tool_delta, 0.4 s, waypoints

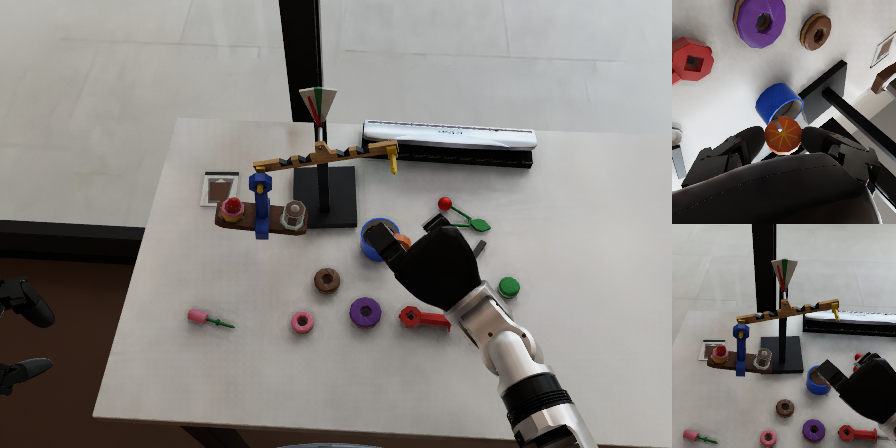R 72 643 344, -29 67 68, -78 -58 23, 33, tips -14 58 126, -14 98 124, -48 37 56. L -317 590 202, 57 81 13, -12 -7 99, 33, tips 23 65 122, 27 106 128, 51 42 48. Camera 709, -1 86 50, 100 1 0

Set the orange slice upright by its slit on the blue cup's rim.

R484496523505482489467t500500500i500500500 L503503492498502500496t500500500i500500500m500500500
